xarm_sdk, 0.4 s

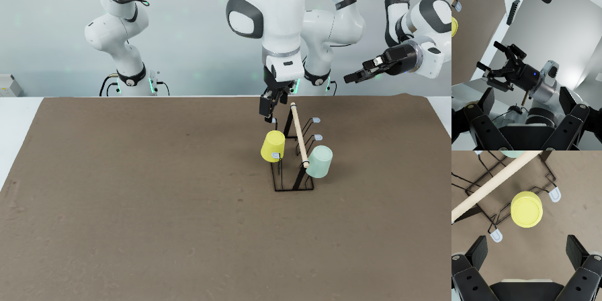R 466 136 255, 8 9 -99, 81 -59 1, 88. L 444 325 376, 32 -94 -6, 47 10 88, 87. Camera 1057 -29 880, -59 2 -81, 2 100 1
right.set_servo_cartesian([465.9, 136.3, 255.5, 179.5, -6.8, 54.2])
right.set_gripper_position(846)
left.set_servo_cartesian([443.6, 325.1, 376.1, 94.1, 28.3, 20.8])
left.set_gripper_position(845)

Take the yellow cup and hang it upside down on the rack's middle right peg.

right.set_servo_cartesian([437.7, 104.8, 280.5, 180.0, -6.0, 54.2])
right.set_gripper_position(850)
left.set_servo_cartesian([443.5, 325.0, 376.1, 94.1, 28.3, 20.8])
left.set_gripper_position(850)
